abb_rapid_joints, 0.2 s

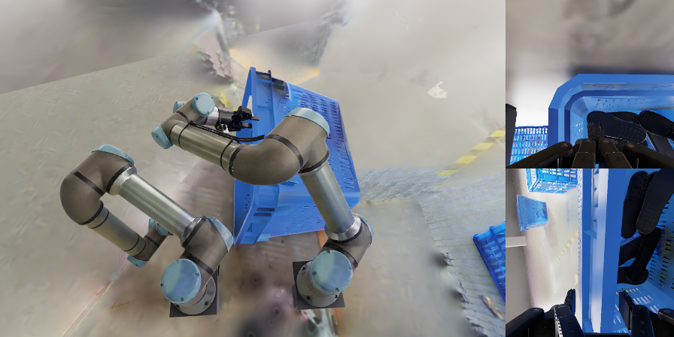R joints -41 -127 -72 -119 44 65, 613 -23 571, 19 -86 -47, 1 48 -88, 50. L joints -35 -162 -126 -42 56 164, 316 173 124, 5 -91 -42, 100 4 3, 2. Camera -154 12 1458, 52 -2 -85, -5 -100 -1
T_ROB_R: MoveAbsJ [-41.4,-127.2,-72.3,-119.0,43.7,64.8], vmax, fine, tool0;
T_ROB_R: g_MoveTo 50.1;
T_ROB_L: MoveAbsJ [-34.9,-161.7,-126.5,-41.8,56.0,164.3], vmax, fine, tool0;
T_ROB_L: g_MoveTo 1.6;

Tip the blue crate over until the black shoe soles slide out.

T_ROB_R: MoveAbsJ [-40.0,-128.1,-62.5,-124.5,47.8,66.1], vmax, fine, tool0;
T_ROB_R: g_MoveTo 49.5;
T_ROB_L: MoveAbsJ [-34.3,-162.8,-127.1,-40.2,56.2,164.4], vmax, fine, tool0;
T_ROB_L: g_MoveTo 1.9;
